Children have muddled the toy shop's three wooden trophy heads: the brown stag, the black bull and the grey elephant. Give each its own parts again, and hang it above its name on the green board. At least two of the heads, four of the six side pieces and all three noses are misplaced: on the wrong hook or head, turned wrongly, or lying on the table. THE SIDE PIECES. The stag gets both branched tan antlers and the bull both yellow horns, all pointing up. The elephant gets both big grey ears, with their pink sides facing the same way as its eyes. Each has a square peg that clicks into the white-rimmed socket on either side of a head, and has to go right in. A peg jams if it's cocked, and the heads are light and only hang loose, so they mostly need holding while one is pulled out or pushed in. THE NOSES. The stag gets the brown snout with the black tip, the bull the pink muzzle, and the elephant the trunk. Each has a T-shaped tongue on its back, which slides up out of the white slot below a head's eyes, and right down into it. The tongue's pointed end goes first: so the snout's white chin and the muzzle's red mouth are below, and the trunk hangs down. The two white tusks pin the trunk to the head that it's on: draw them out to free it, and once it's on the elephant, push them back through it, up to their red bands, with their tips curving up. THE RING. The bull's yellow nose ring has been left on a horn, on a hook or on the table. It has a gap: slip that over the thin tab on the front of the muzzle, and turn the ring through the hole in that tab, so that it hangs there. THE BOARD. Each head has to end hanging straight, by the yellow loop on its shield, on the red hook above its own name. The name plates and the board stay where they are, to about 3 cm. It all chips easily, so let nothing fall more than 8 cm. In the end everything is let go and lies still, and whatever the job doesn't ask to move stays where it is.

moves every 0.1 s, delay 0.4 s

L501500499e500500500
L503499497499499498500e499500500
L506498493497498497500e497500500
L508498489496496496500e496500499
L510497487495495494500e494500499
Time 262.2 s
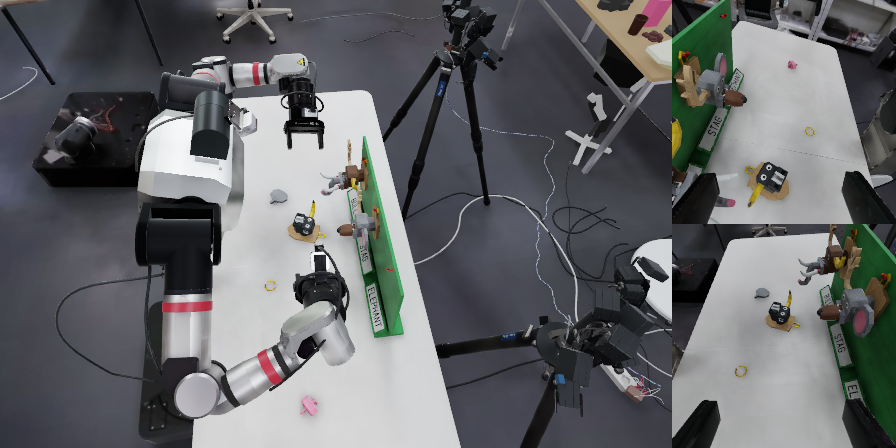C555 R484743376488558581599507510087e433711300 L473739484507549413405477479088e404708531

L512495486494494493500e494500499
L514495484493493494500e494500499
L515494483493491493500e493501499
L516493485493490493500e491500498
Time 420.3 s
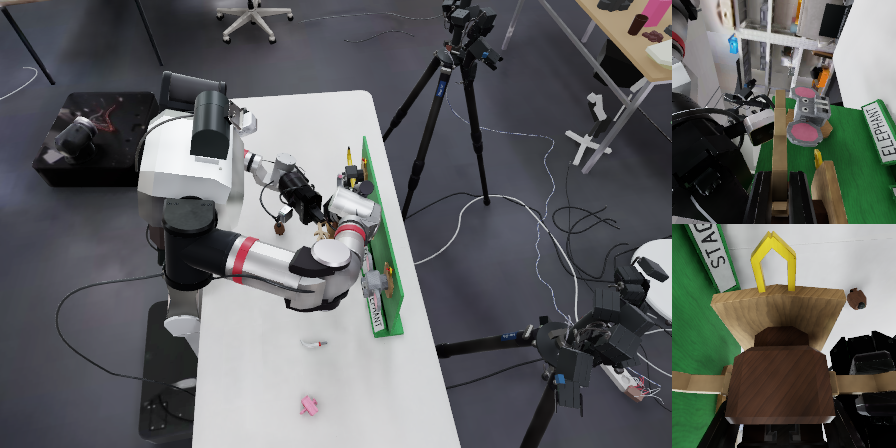C555 R499760440486581557401489490057e491686346 L487761430555495416490599488010e393740494

R496502499 L501500502500500500514
R498502499 L502499501500500500510
R502502498
R502501498
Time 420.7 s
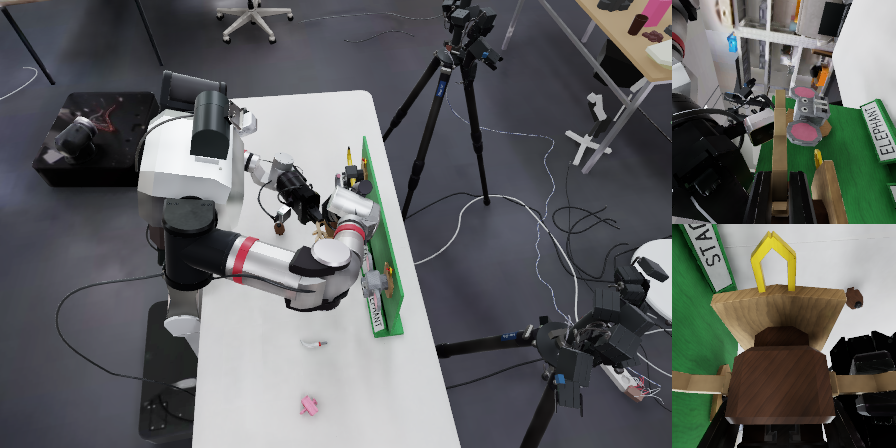C555 R498760440484581557401488490057e491686346 L486761430555496417489599488011e392739494

R502501498
R502501499
L496495507
L491489514
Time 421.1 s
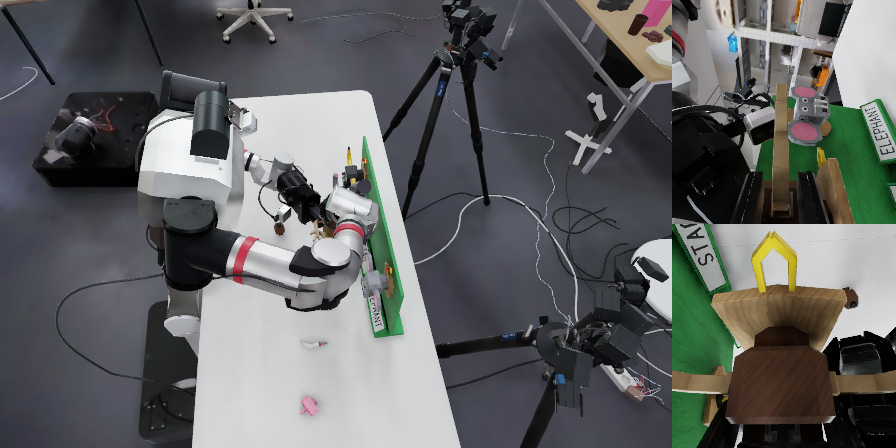C555 R496760441483581556401487489057e491686347 L486760430555496417489599488022e392739495

L492494511
L498498504
hold
hold
hold
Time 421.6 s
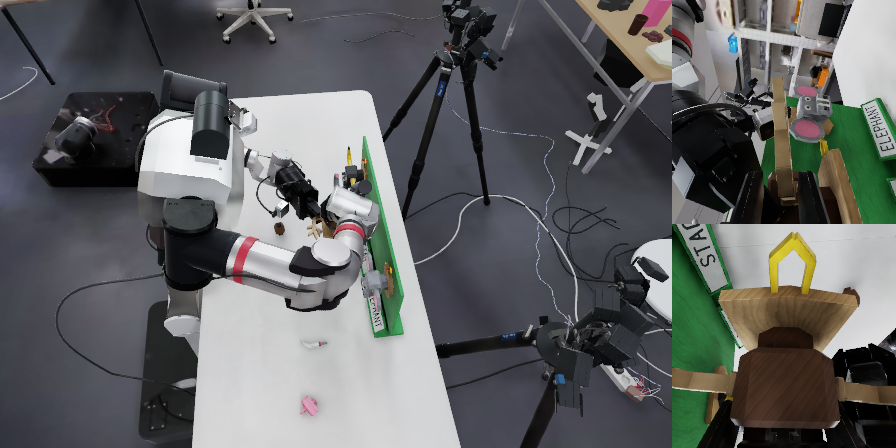C555 R497760441484581556401487489057e491686347 L484758433555496417489599488023e390738497

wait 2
L479523506499504512500e493492510
L438563521496510535500e484478529
L425571527497510541500e483474532
R500498502 L458537516500505521500e491486516
R500498501 L489508502500501504500
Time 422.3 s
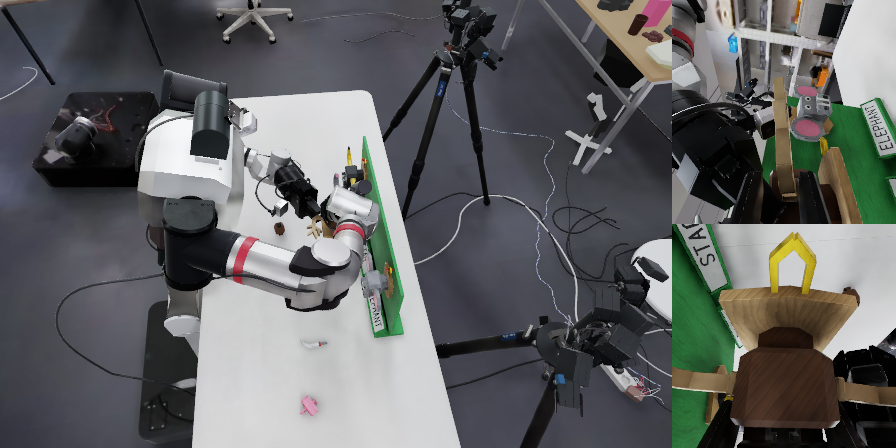C555 R497760440483581556401487489057e491686347 L483759434554497416486598488023e389736498

L498501498
L498502499
L498502499
L498502499
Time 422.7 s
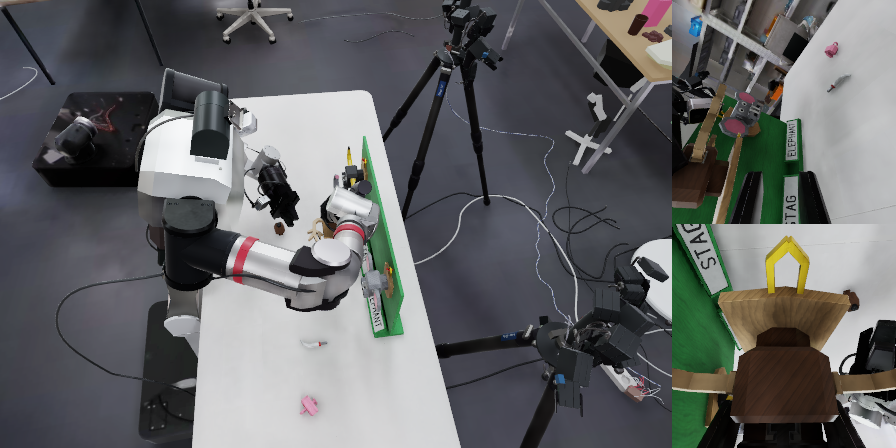C555 R497761440483581556401488489057e491686347 L463778442544513411449585488023e385730507

L498502499
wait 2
R504482488
R508465477
R512458473
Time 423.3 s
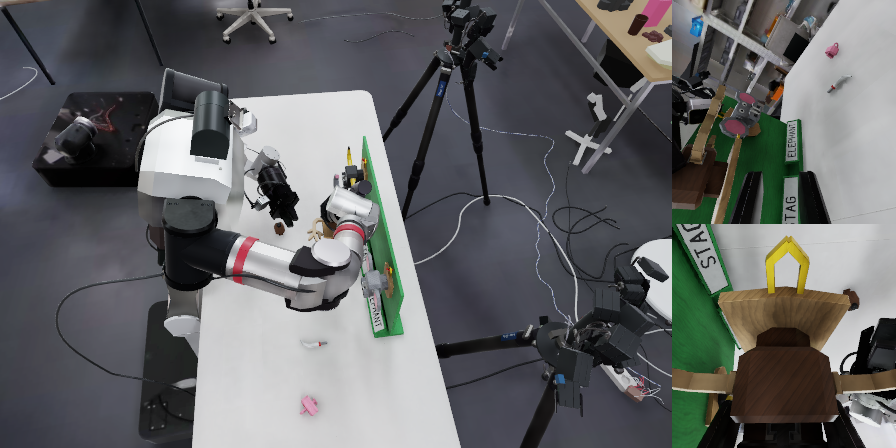C555 R497761440483581556401488489057e491685345 L463778442544513411449585487023e384730506

R509458473
R510458472
R510458473
R506476485
R502494497
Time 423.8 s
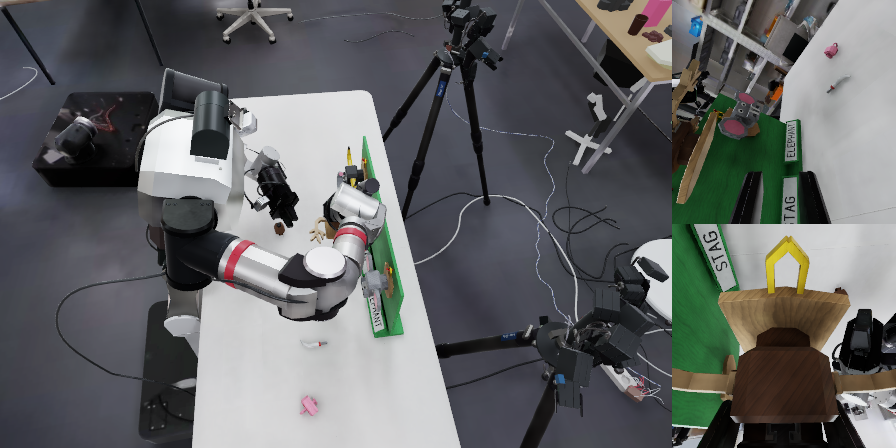C555 R500747431483581556401487489057e489678337 L463778442544513411449585487023e384730506

hold
hold
R497505500498498500490e501501503
R492515500495493498490e504504508
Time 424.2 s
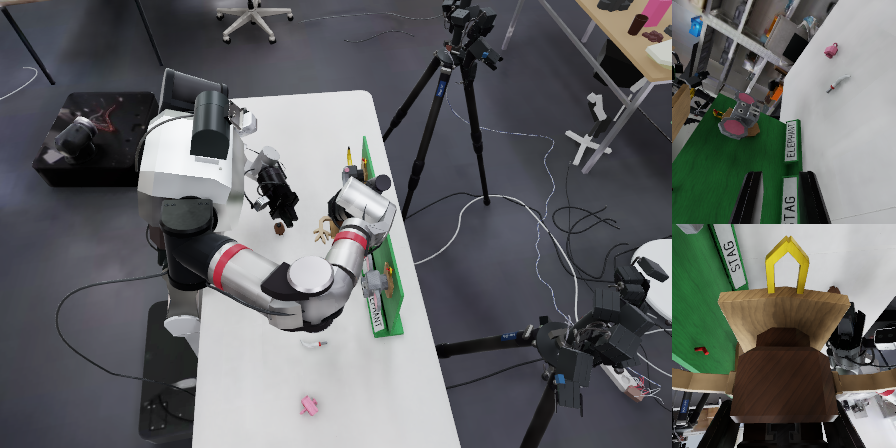C555 R503734422484581556401488490057e485672329 L463778442544513411449585487023e384730506

R487529500492486494490e507508515
R481540499489480492490e510513522
R476548497487474490490e511516529
R475553496486469488490e510519534
R475553496485466487490e509521539
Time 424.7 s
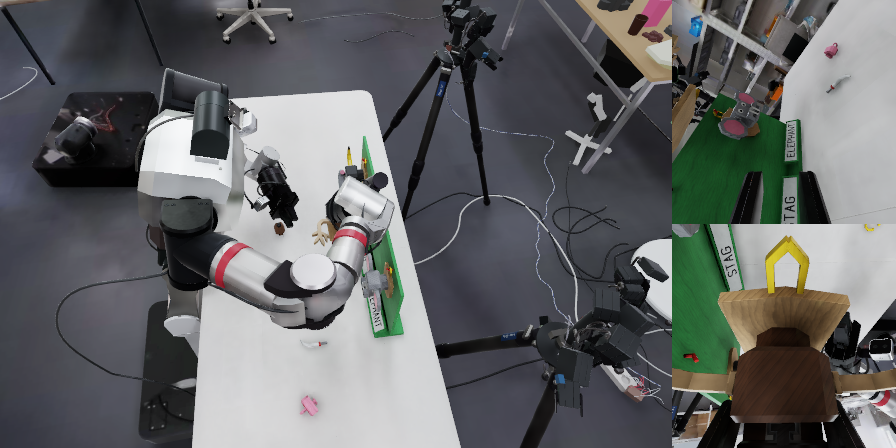C555 R500738423482584551402490482057e487673332 L463778442544513411449585487023e384730506

R476550496485464486490e506523542
R480546497486463484490e503523542
R483541501488462484490e499522542
R485534505490463485490e496521541
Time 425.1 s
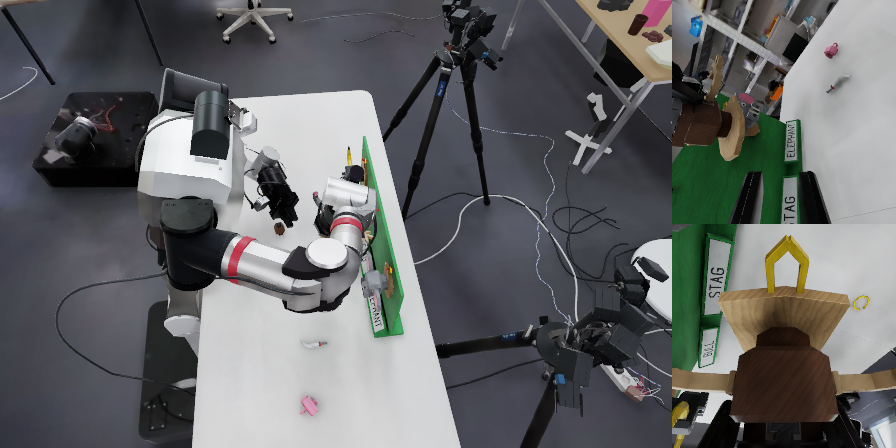C555 R491758422481595526417498445057e491680345 L463778442544513411449585487023e384730506

R489527508491467485490e493519537
R491520510493471486490e492516533
R492515511495476489490e492513526
R494510508497483491490e493509519
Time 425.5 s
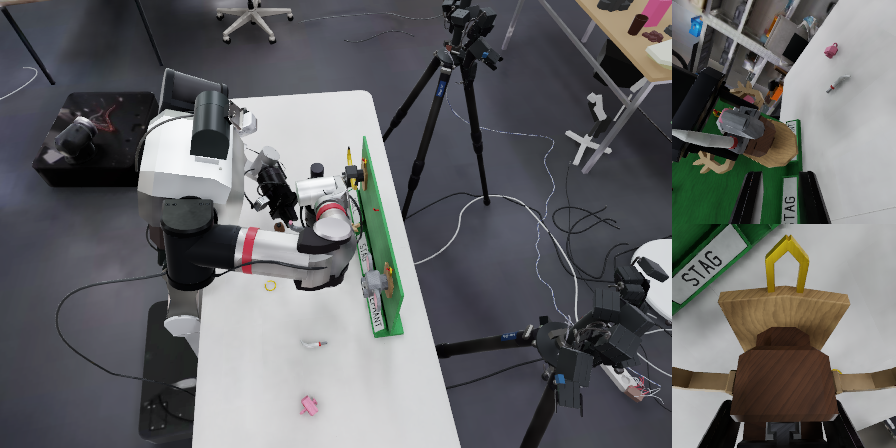C555 R483776422498600500459500409057e492689362 L463778442544513411449585487023e384730506

R497506505498490494490e496505511
R499502501499496498490e498502504
hold
R502501498
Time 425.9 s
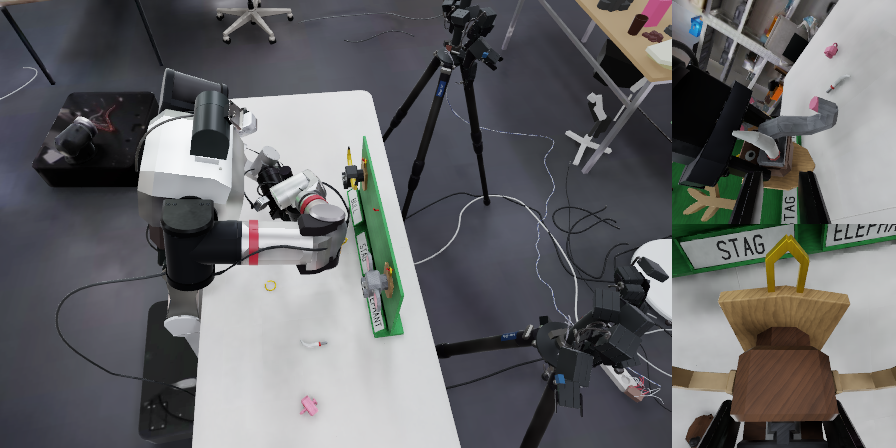C555 R479784427518598495497495400057e489695375 L463778442544513411449585487023e384730506

hold
hold
L501498497502499503500
L501497493504498505500
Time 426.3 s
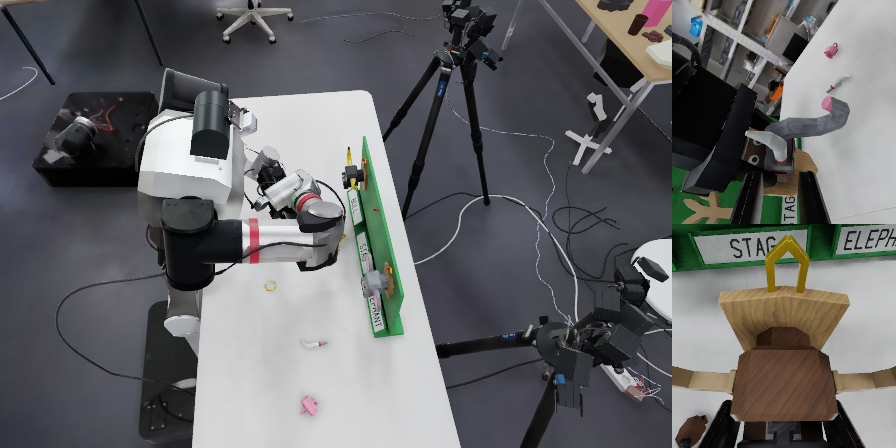C555 R478785428521598495503494400057e489696377 L463778442544513411449585487023e384730507

L499496493503499504500
L500498494
L502500494
L503500494
L504500495
L503500496
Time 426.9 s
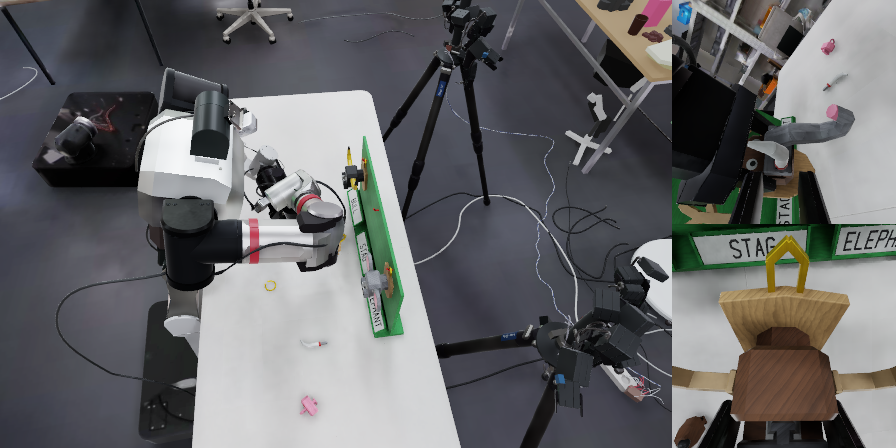C555 R478785428521598495503494400057e489696377 L463778439545519413444582490023e383728508

L503500496
L503500496
L503500496
L503500497
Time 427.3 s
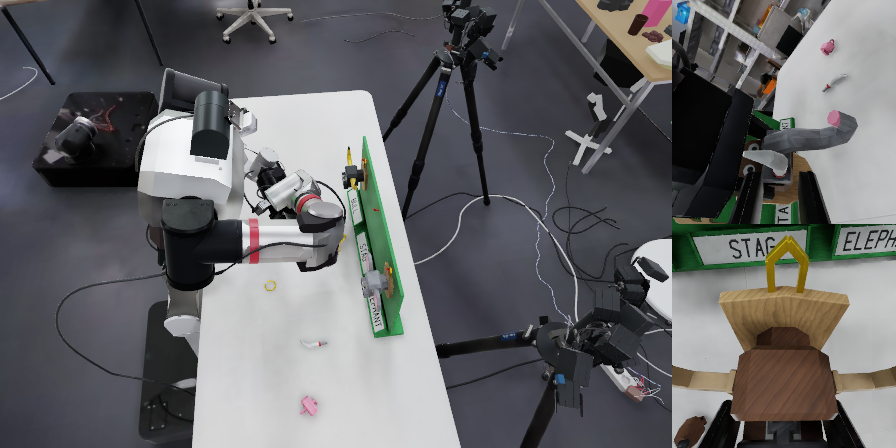C555 R478785428521598495503494400057e489696377 L463778437545520413444582490023e384729508

L503499497
L503499497
L503499496
L503500496
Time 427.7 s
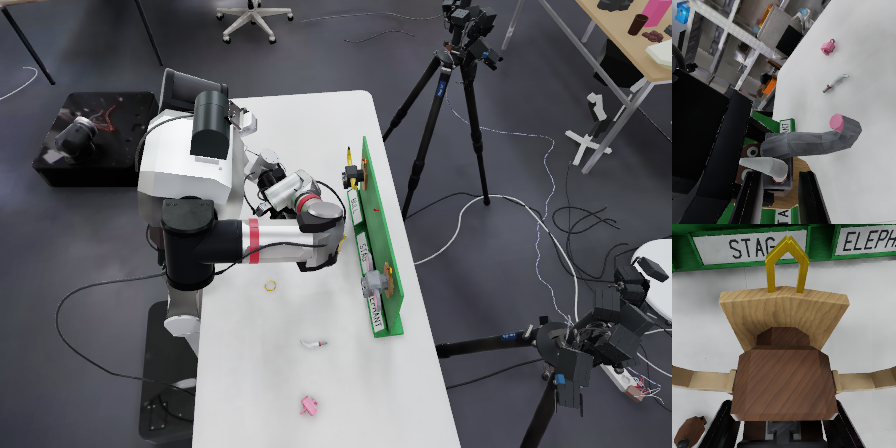C555 R478785428521598495503494400057e489696377 L464779436545520413444582490023e385729507

L502500497
L502500497
L502499498
L502499499500500500477
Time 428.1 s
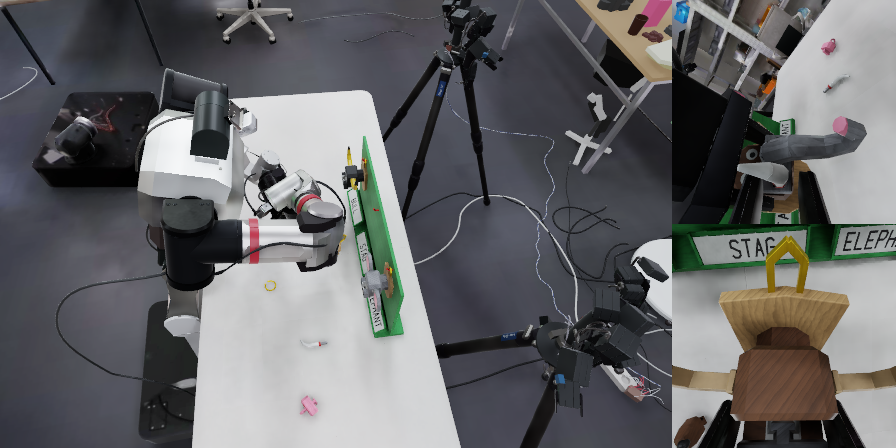C555 R478785428521598495503494400057e489696377 L465779435545520413444582490023e385730507

L501499500500500500477
L501499500500500499487
L501499500500500499487
L501499500500500500487
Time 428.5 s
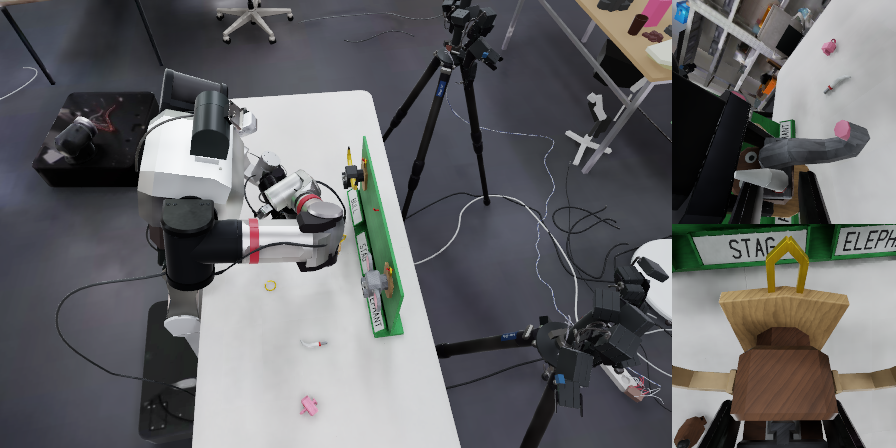C555 R478785428521598495503494400057e489696377 L465779434545520413444582490019e386730506

L501499501500504502490
L502498502500507504490
L502498501500506503490
L501499500
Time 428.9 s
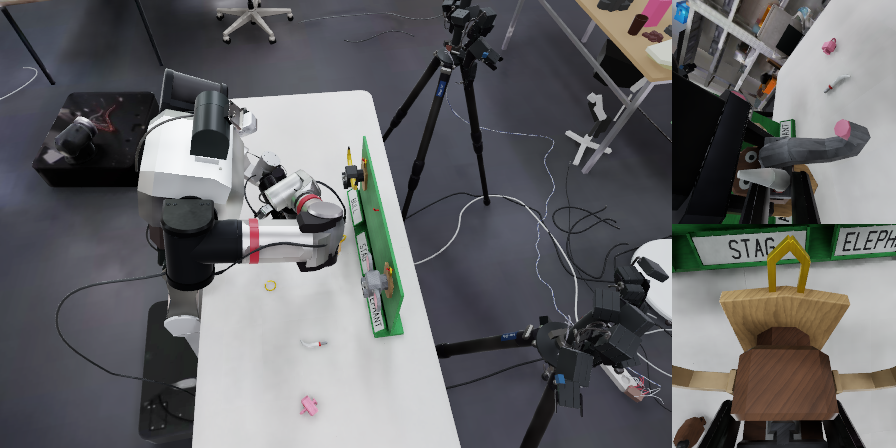C555 R478785428521598495503494400057e489696377 L465779434545520413444582490014e386730507

hold
hold
hold
L500500500
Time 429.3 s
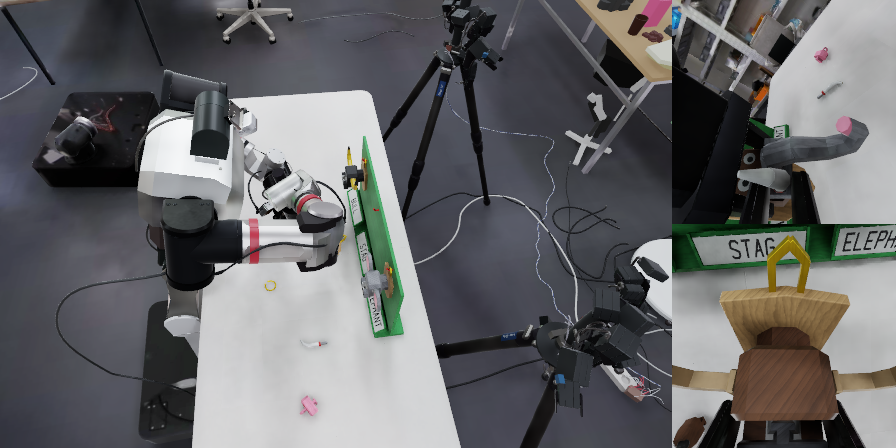C555 R478785428521598495503494400057e489696377 L466779434538521410440580494014e390730510

L499500501
L496498502
L493495502
L493495502
L494495503
L493495503
L494496503
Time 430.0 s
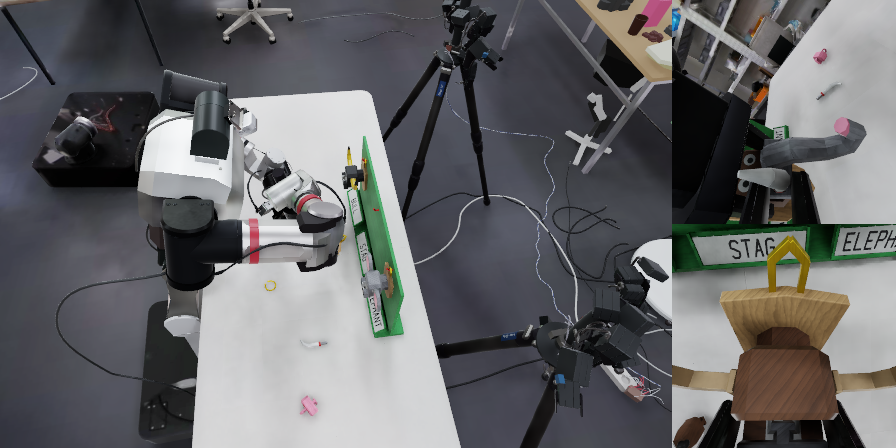C555 R478785428521598495503494400057e489696377 L465778434538521410440580494014e390729510

L494496503
L493496504
L493497503
L493496503
